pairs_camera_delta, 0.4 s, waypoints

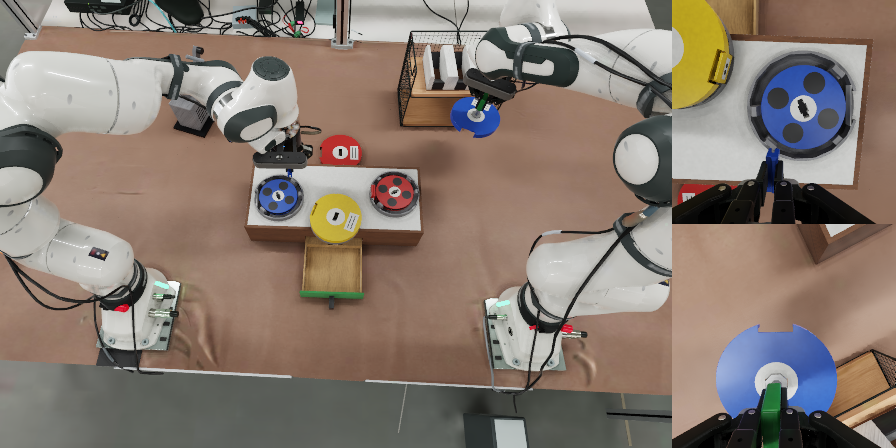R 404 -332 1115, -1 40 92, -88 -43 18, 14. L -125 -155 1082, -2 41 91, -100 -1 -2, 11. Camera 1116, 1 -40 -92

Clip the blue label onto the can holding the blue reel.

R: position x=+0 y=+0 z=+0 rotation rx=+0.0 ry=-0.1 rz=+0.0 grip=-13 | L: position x=-86 y=+48 z=-24 rotation rx=+0.5 ry=-0.2 rz=-2.4 grip=-11
